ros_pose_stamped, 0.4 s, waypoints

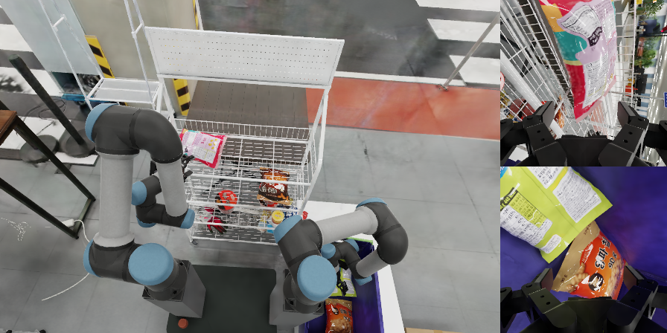R 124 -551 342, -51 -35 -79, -56 -56 61, 85. L 451 240 985, 78 -48 -40, 34 -21 91, 75. Camera -196 -40 1943, 57 2 -82, 8 -100 3
right_pose: {position: {x: 0.1242, y: -0.5514, z: 0.3422}, orientation: {x: 0.865, y: -0.381, z: -0.172, w: 0.278}}
right_gripper: {position: 0.0849}
left_pose: {position: {x: 0.4512, y: 0.2397, z: 0.9854}, orientation: {x: 0.732, y: 0.409, z: 0.266, w: 0.476}}
left_gripper: {position: 0.0748}

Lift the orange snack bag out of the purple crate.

right_pose: {position: {x: 0.1180, y: -0.5522, z: 0.3234}, orientation: {x: 0.860, y: -0.385, z: -0.180, w: 0.283}}
right_gripper: {position: 0.0850}
left_pose: {position: {x: 0.4510, y: 0.2397, z: 0.9852}, orientation: {x: 0.732, y: 0.409, z: 0.266, w: 0.476}}
left_gripper: {position: 0.0749}
